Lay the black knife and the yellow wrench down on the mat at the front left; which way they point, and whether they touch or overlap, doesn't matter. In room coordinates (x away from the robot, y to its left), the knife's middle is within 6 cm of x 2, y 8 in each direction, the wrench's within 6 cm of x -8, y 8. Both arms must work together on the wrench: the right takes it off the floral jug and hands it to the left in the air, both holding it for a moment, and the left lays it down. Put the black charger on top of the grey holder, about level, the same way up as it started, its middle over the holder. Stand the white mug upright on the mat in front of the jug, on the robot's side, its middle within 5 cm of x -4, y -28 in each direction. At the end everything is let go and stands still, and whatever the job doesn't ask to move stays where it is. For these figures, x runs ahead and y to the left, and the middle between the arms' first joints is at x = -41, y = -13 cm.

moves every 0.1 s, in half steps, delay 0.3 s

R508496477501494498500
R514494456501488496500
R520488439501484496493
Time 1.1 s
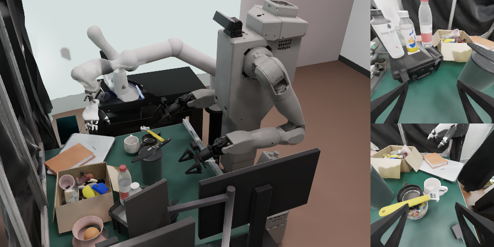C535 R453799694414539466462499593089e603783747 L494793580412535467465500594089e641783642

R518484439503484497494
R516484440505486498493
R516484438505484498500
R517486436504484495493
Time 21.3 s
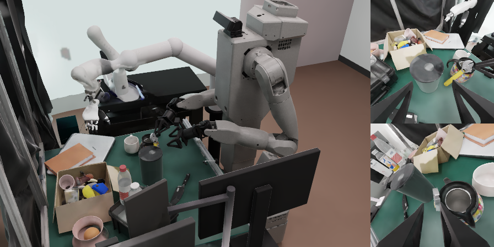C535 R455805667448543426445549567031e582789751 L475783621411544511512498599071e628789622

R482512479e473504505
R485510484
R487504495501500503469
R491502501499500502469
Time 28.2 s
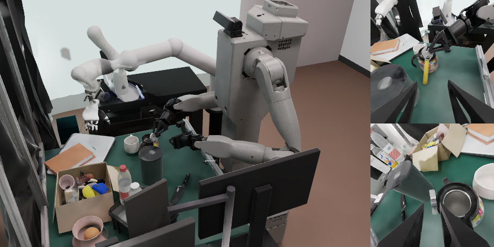C535 R453807666452545425442548566031e581791743 L482792638442543569579508561056e620779578

R494506487
R490508492
R488508491
R490506492
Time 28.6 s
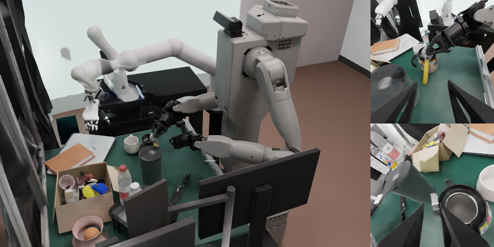C535 R452809663452545424442549565031e579791743 L482792638442543569579508561056e620779578

R493502495500500500469e487500512
R496500499502500501469e490500516
R498500499501498503482
R499500502499500502488
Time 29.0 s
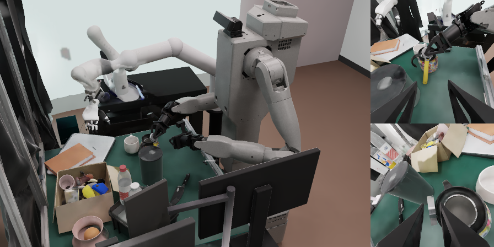C535 R450810662451545425443549566018e577791744 L482792638442543569579508561056e620779578

R497500501500500500488
R498498499500500500489
hold
hold
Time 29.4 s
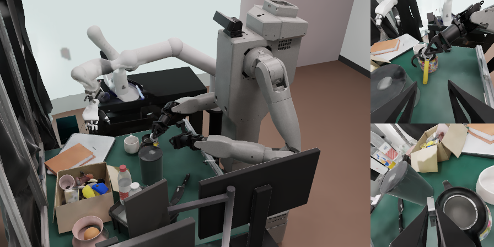C535 R450811662452545425442548566012e577791745 L482792638442543569579508561056e620779578

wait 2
R504488501
R509476503
R522462504496500499490
R532442499489498496490e520494516
R536444490478496490490e519494511
R537458480474494484490
R532472476471494481490
R534474472468494478490
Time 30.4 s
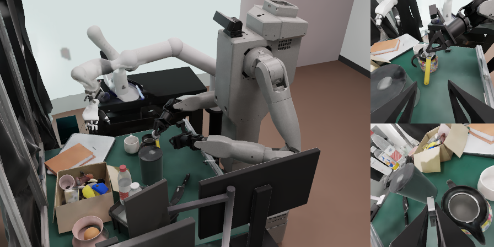C535 R456803662456543421445556562012e580791745 L482792638442543569579508561056e620779578

R536476466464492476490e506498500
R533482467468492476490e499498515
R521490484482494485490
R517492489486494486490
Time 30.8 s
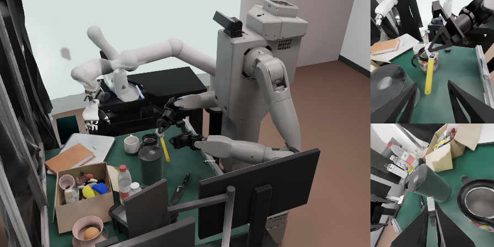C535 R461799658463533413453574548012e582790744 L482792638442543569579508561056e620779578

R517496487487494484500e490498522
R520494482485494484500e486498533
R500500500500500500500
R500500500500500500500
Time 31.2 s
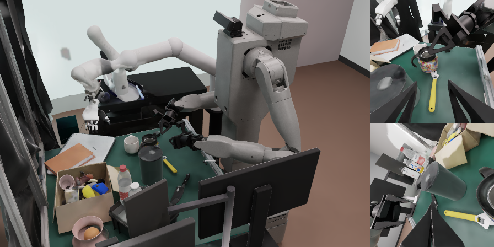C535 R464795654469523408459584535000e581790746 L482792638442543569579508561056e620779578

R503498497
R507498494
R505500498
R504500499
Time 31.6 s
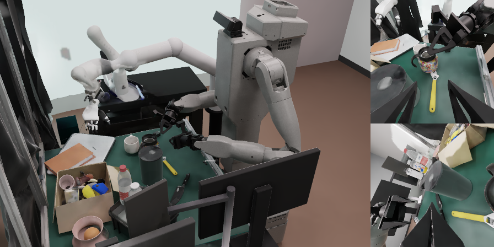C535 R465795654470523407460585533000e579790749 L482792638442543569579508561056e620779578

R504502499
R504512495504500499500e501500496
R504536489515502501500e503500492
R504570484532504505500e504502489
R505598481546506508500e504502484
R502610484555508514500e504502482
R502610490557510519500e505502481
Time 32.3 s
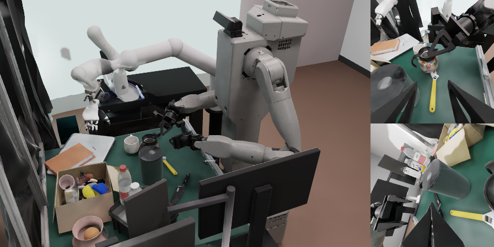C535 R466802652469532410459581543000e580790748 L482792638442543569579508561056e620779578

R499600497560510522500e506502479
R497586503561510526500e506502479
R492562504555508529500e504502478
R492540504548506531500e503502480
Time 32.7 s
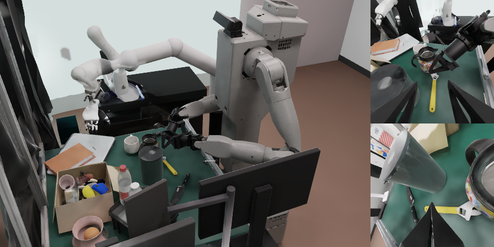C535 R466827651456564437455544577000e581791744 L482792638442543569579508561056e620779578

R492524505541506528500e504502484
R493512502530504524500e502500488
R496504501516502514500e501500492
R497500501506502507500e501500496
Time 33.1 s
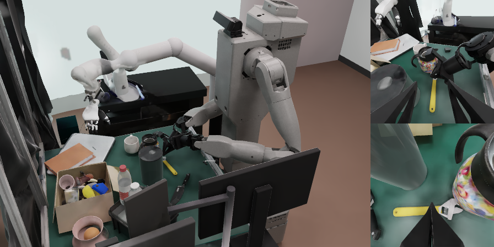C535 R465834652441571461453510588000e581791741 L482792638442543569579508561056e620779578

hold
hold
hold
hold
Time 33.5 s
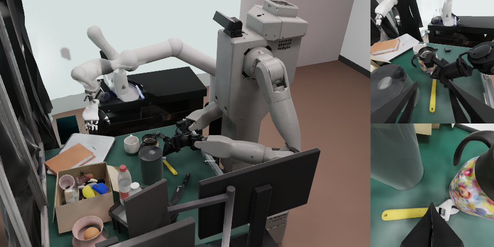C535 R465835651437570466453501588000e582791740 L482792638442543569579508561056e620779578

R488516498506500500500
R479532494510498502500
R469542491515498501500
R470542489515498501500
R476540491510500502500
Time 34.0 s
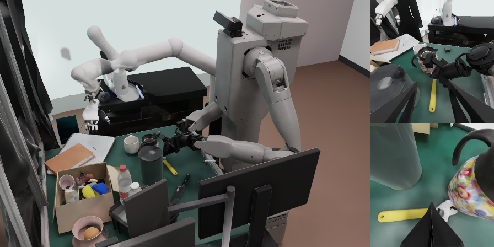C535 R462838652436571469454497589000e580791739 L482792638442543569579508561056e620779578

R485536494
R506520502500496500500e492500516
R526510512499494497500e505496534
R542506520497492497500
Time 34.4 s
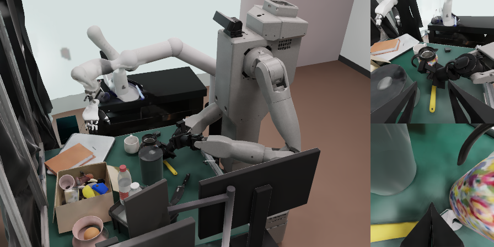C535 R457846650436572473453491588000e574792737 L482792638442543569579508561056e620779578

R545504529496492499500
R554508528497490497500
R556508527498490495500
R558510523498490493500
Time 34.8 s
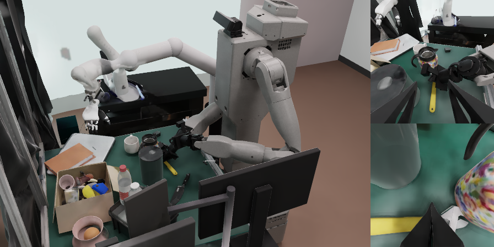C535 R464845652437570467449494586000e576791743 L482792638442543569579508561056e620779578

R560510516498488493500
R560510509496486494500
R557508508498488495500
R547502506497490497500
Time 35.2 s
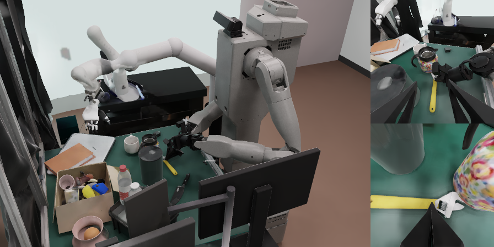C535 R474846655442571461442497582000e581789751 L482792638442543569579508561056e620779578

R544500501497490497500e505488538
R528480500499494497523
R508458503500496500523
R496436501500500500540
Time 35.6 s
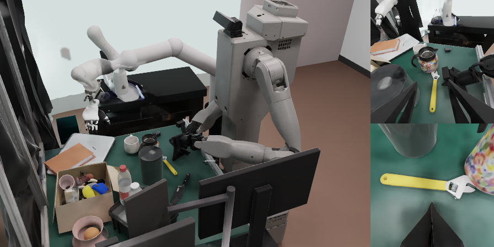C535 R482847655446572456437500578000e583787757 L482792638442543569579508561056e620779578

R494426500500500500536
R496452501500500500525
R500482500498500499509
hold
